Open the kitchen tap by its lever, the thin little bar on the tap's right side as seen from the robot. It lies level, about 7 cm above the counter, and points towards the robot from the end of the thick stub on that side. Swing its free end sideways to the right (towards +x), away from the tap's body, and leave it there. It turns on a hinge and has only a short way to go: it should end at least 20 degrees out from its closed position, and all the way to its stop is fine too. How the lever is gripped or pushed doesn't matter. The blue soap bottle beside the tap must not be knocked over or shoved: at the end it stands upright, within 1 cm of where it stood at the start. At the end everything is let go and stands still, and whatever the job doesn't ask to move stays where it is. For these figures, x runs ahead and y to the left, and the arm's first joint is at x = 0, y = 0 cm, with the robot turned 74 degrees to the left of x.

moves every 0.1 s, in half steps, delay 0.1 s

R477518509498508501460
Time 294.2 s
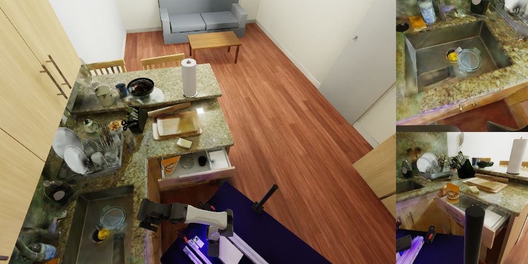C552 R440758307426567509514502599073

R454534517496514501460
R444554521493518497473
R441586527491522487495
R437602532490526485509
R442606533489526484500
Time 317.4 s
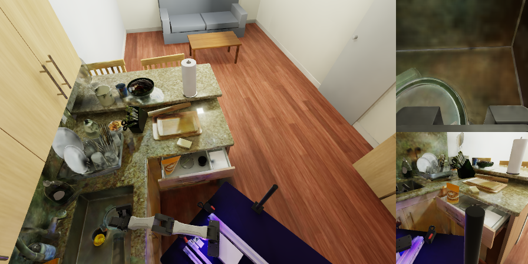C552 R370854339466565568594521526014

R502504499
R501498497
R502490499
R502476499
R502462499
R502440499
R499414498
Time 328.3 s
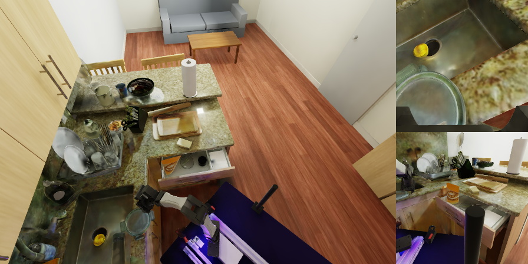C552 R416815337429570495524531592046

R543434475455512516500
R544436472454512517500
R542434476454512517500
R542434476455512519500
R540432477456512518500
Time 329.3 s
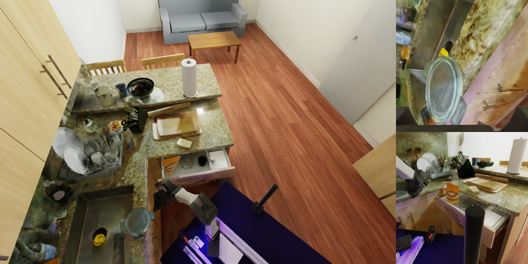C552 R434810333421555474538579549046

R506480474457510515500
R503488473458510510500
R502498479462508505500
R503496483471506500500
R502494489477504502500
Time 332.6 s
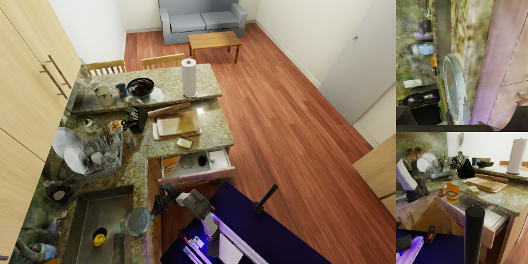C552 R429813327413533463532594510046

R469524494
R472524495
R476522497498500494460
R480518499498500494460
R481516501499500496469
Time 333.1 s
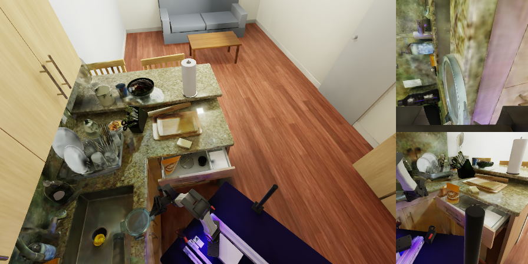C552 R427814326414533462532594510021

R484518499499500496491
R486520497498500494495
R486522497498500494495
R490520500499500496495
R496518501
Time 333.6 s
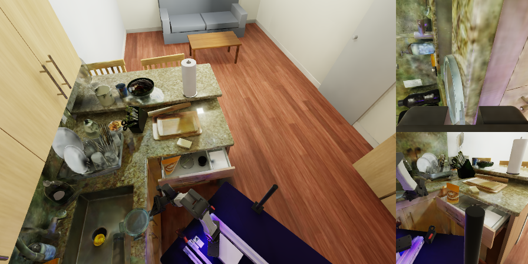C552 R425814326414533461532594509006

R498516501
R500512500
R500510500
R500508500
R500508500
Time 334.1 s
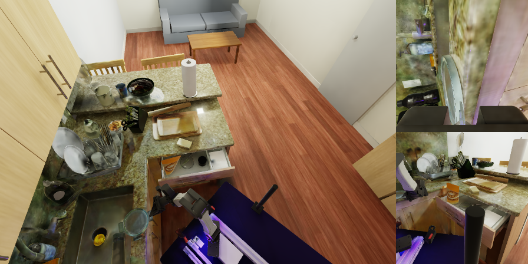C552 R425815326414533461532594509006

R500506500
hold
R500504500
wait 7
R501492502
R501482502
R487444499503504515494
R473408497507508531494
R460396491518508536494
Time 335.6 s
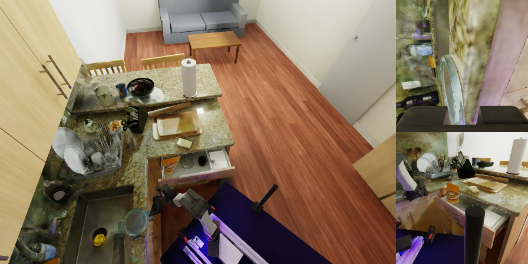C552 R423814327412532464530595511006

R459400482522508531495
R451410483534508528500
R445414484541508528500
R442412489548510530496
R434402497556510535496
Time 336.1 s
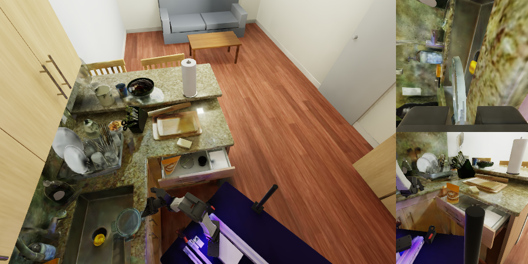C552 R413809323407528475522595524005

R429394503559510537496
R427392504561510538496
R427392504561510538496
R428394501559510537496
R427408500560508531496
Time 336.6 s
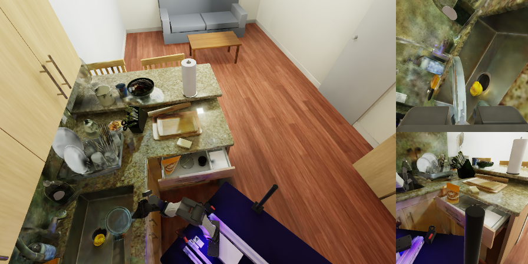C552 R399803321403522491514584552005

R426424498560506524496
R423444497561506518496
R424456496561506514496
R426462495560506510496
R424458496560506510496
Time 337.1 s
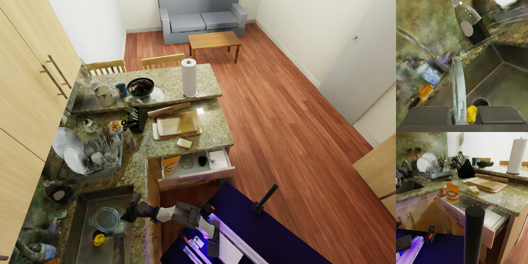C552 R384800318401517503513561578005

R422452496561504511496
R421448494560504512496
R428450494556504510496
R436452496550502509496
R447450498543502509496
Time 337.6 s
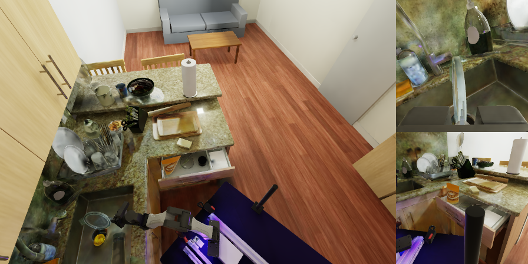C552 R369803315402515514518531593005

R464446501531498510496
R468444500527498511496
R469442497522496511496
R467444494521494512496
R470446489520492511496
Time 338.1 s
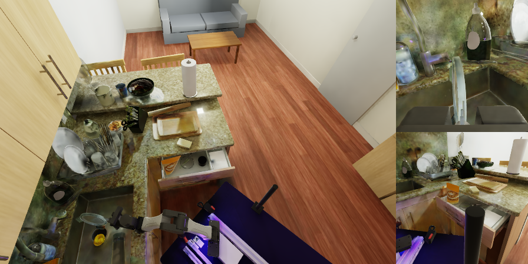C552 R363804316403513521522514596005

R470448489517492510496
R470446489517492510496
R470444489518492512496
R475442488515492511496
R480444489511490512496
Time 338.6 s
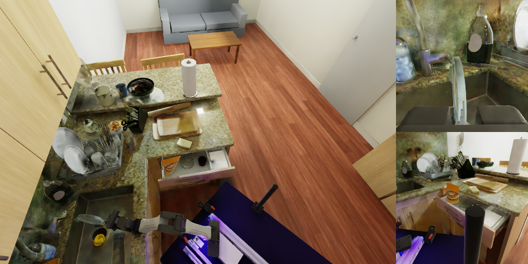C552 R359805316403512523524505597005

R483442490506490513496
R486442490504490512496
R486442490504490512496
R486440490504490512496
R486440490504488512496
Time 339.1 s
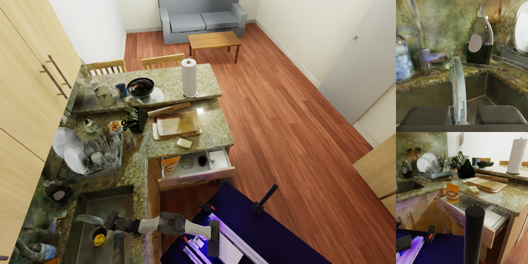C552 R359805316404511524524502597005

R489448491502490510496
R494460492501492509496
R498470497500494507496
R499472498501496504496
R500474500
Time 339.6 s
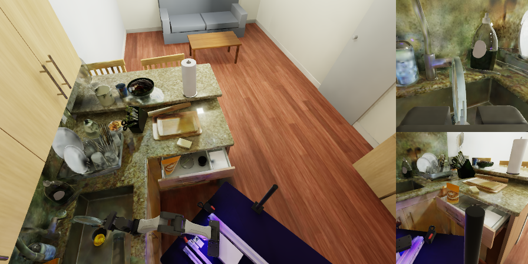C552 R357802314402509520520502598005

R501474502
R502476503
R501476502
R501476502
R501478502
R501484502
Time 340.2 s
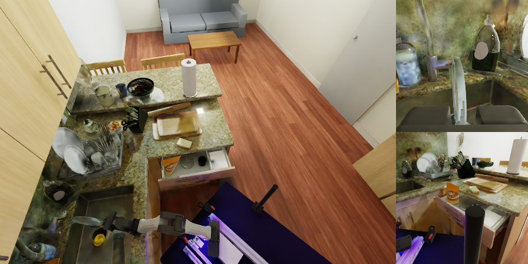C552 R357800314402508519519502598005

R501492502
hold
R500506500
R500506500
R499506503
R499506503
R498506501
R500506500
R500506500
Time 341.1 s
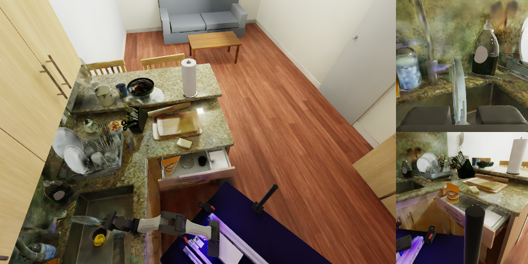C552 R357797314402506519519502598005

R501508502
R500508500
R482508495
R467508491
R459510490
R471540493
R475576488499500488496
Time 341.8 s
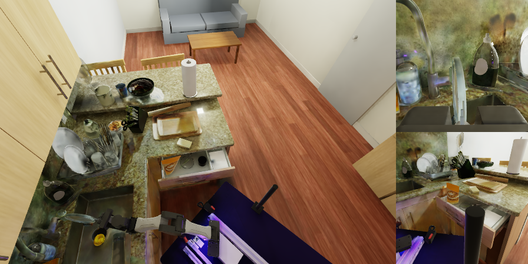C552 R353788314402500519519503598005

R475592485499500484496
R474586484498500487496
R477572484499500488496
R478562486499500491496
R476560487499500491496
